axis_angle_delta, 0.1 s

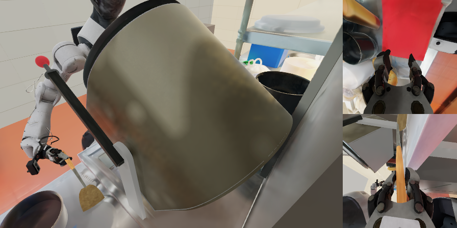R 174 -483 151, 94 35 2, 6 -10 -99, 22. L 310 327 379, 28 -37 -88, -95 -24 -20, 45. Camera 919 -544 846, -52 60 -60, 76 65 0

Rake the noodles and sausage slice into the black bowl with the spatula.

right position: 0.3 0.1 -0.5; rotation: -0.25 -0.85 0.47 0.7; gripper: 0.0
left position: 0.0 0.0 0.0; rotation: 0.75 0.64 -0.15 0.1; gripper: 4.6
